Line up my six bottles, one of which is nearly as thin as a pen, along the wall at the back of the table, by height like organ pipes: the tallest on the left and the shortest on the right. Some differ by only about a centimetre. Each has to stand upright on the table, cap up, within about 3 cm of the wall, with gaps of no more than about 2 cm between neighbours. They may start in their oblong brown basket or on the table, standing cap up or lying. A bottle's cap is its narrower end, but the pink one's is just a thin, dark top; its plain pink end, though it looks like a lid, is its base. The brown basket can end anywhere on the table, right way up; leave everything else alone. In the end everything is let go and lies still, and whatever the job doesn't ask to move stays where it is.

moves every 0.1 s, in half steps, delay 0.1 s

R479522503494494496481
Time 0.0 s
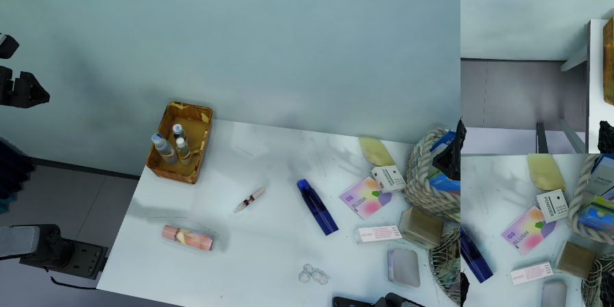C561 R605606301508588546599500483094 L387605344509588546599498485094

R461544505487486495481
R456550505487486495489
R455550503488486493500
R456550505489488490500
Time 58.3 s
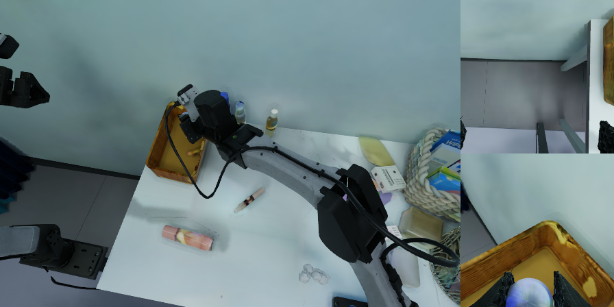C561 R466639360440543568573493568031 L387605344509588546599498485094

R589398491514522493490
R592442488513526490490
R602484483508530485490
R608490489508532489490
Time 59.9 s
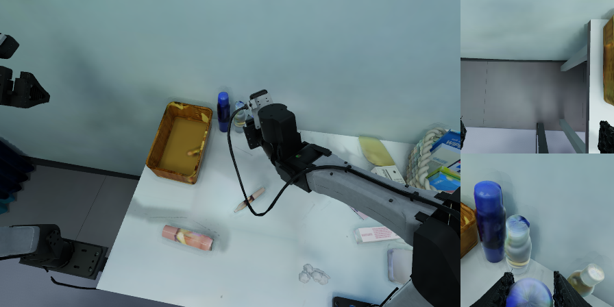C561 R516637356480542588593481531031 L387605344509588546599498485094

R576468511505522515490
R589476511503524516490
R570474507502518514490
R565476511502518514490
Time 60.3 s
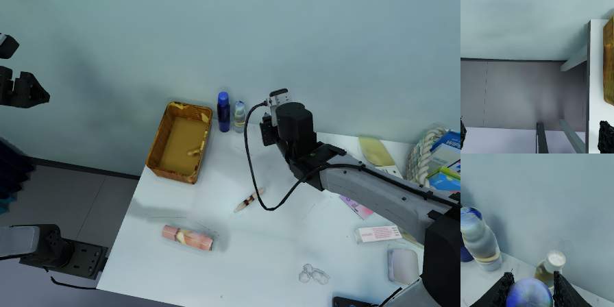C561 R528639359487543589596484521031 L387605344509588546599498485094

R565478516501516515490
R576486520499518516490
R561484513498514514490
R552498515498512514490
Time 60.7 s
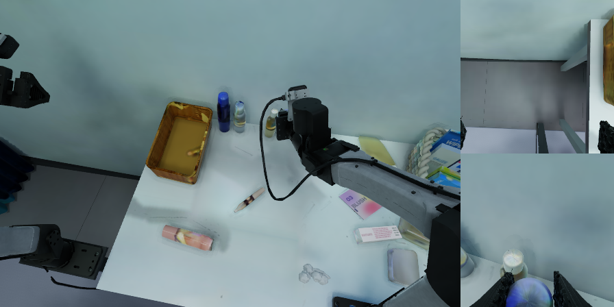C561 R540639363495543590599488511031 L387605344509588546599498485094

R544514519494508516490
R549528528492510517490
R544552532493508512490
R528568531494504510490
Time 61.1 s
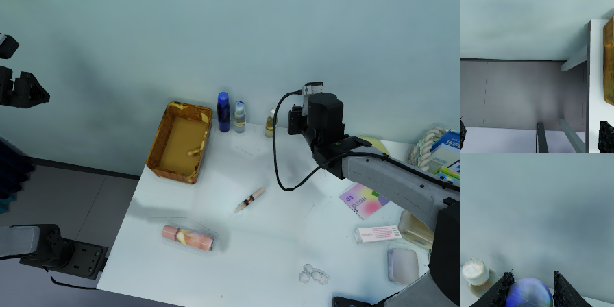C561 R549641366499544590600494505031 L387605344509588546599498485094

R507568523496500506490
R497554517498498505490
R498540514501498506490
R501528511
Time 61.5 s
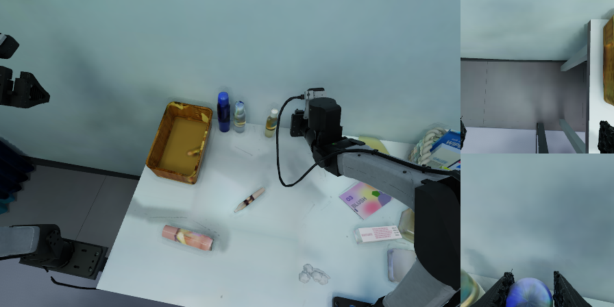C561 R552650370500546589600495503031 L387605344509588546599498485094

R503530507
R503532505
R500536504
R499538503
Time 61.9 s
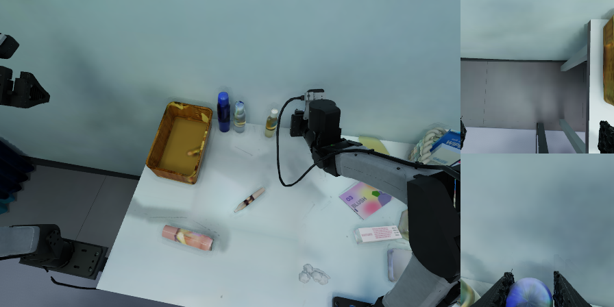C561 R552652372499544590600496503030 L387605344509588546599498485094

R498538501495500503490
R501536502
R500532500
R502526499
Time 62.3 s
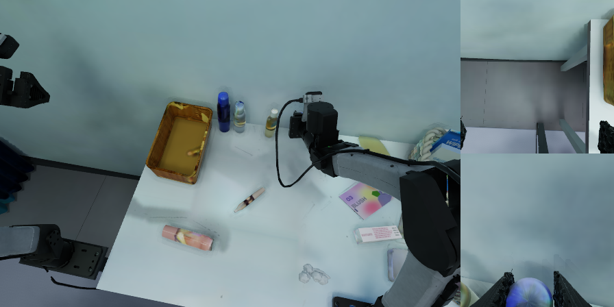C561 R552655372499545589600496503030 L387605344509588546599498485094

R502522499
R501520497
R501522497
R501522497
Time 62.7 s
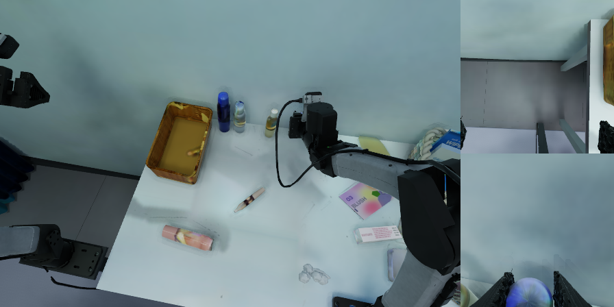C561 R552655372499544590600496503030 L387605344509588546599498485094

R501520497
R501516497
R501508497
hold
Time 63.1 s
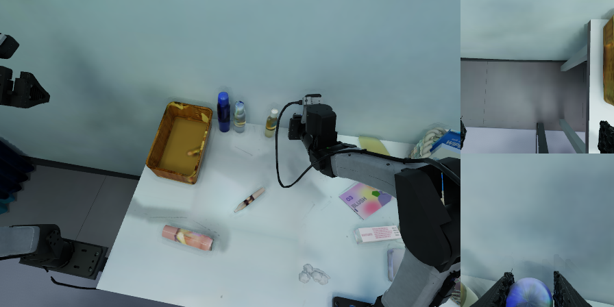C561 R552658372499546589600497503030 L387605344509588546599498485094

hold
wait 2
R500500500500500500522
R500500500500500500522
R500500500500500500520
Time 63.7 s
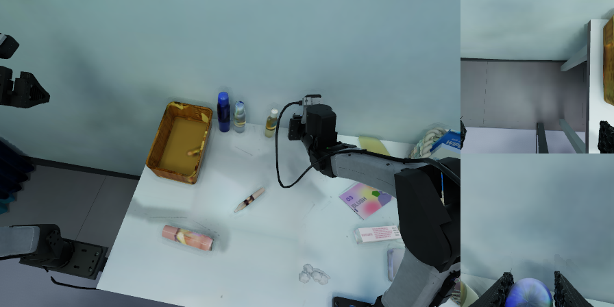C561 R552658372499546589600497503041 L387605344509588546599498485094

hold
hold
hold
R497472499 L517508490499510503475
R496442500503500501500 L532514478499520507475
